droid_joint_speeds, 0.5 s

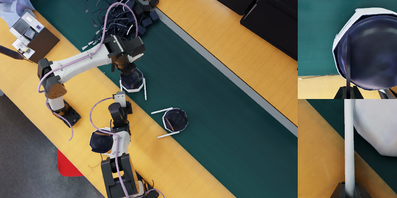R joints 58 113 47 21 6 6, 250 92 21, 46 55 -70, 76 -64 0, 7. L joints -18 117 106 -79 -1 -15, 371 162 147, -1 2 -100, -5 -100 -2, 3. Camera 277 -105 983, 7 10 -99, 68 -73 -2

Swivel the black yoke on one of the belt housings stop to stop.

[0.00, 0.00, 0.00, -0.01, 0.00, -0.02, 0.94, -0.10, -0.17, -0.24, 0.03, -0.01, -1.39, 1.00]
